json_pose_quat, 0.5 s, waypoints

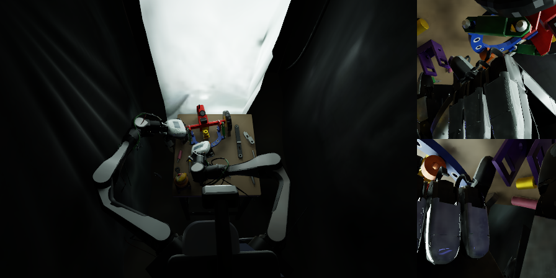R 393 56 48, 3 38 -92, -100 8 -1, 47, tips 48 108 63, 50 36 70, 27 74 -2, 39 71 -18, 48 69 -36. L 457 174 101, -48 -32 -82, 55 -84 1, 45, tips 32 -114 65, 36 -37 73, 25 -74 9, 40 -72 -4, 57 -69 -15. Camera -100 38 1163, 49 -1 -87, 1 -100 1
{"right": {"position": [0.393, 0.056, 0.048], "rotation": [0.146, -0.667, 0.719, 0.131], "gripper": 0.047, "thumb": [0.048, 0.108, 0.063], "index": [0.050, 0.036, 0.070], "middle": [0.027, 0.074, -0.002], "ring": [0.039, 0.071, -0.018], "little": [0.048, 0.069, -0.036]}, "left": {"position": [0.457, 0.174, 0.101], "rotation": [0.089, 0.914, 0.271, -0.290], "gripper": 0.045, "thumb": [0.032, -0.114, 0.065], "index": [0.036, -0.037, 0.073], "middle": [0.025, -0.074, 0.009], "ring": [0.040, -0.072, -0.004], "little": [0.057, -0.069, -0.015]}}

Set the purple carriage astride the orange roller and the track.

{"right": {"position": [0.391, 0.065, 0.021], "rotation": [0.144, -0.668, 0.718, 0.132], "gripper": 0.053, "thumb": [0.048, 0.107, 0.063], "index": [0.050, 0.036, 0.069]}, "left": {"rotation": [0.089, 0.914, 0.270, -0.290], "gripper": 0.043}}
